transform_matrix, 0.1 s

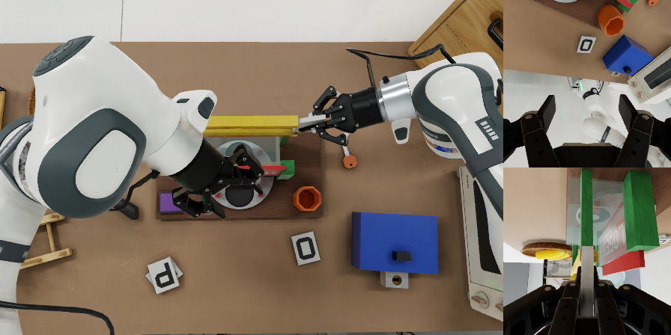R 667 -102 172, -13 86 -50, -99 -15 0, 11. L 498 36 306, -41 -47 -78, 49 -83 25, 77. Camera 484 11 870, 13 1 -99, -1 -100 -1
right matrix: 0.077 -0.988 -0.131 0.667 -0.496 -0.152 0.855 -0.102 -0.865 -0.001 -0.502 0.172; gripper: 0.011
left matrix: 0.769 0.493 -0.407 0.498 0.285 -0.834 -0.473 0.036 -0.573 0.248 -0.781 0.306; gripper: 0.077

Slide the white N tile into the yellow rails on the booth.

right matrix: 0.056 -0.994 -0.094 0.666 -0.500 -0.110 0.859 -0.096 -0.864 -0.001 -0.503 0.171; gripper: 0.000
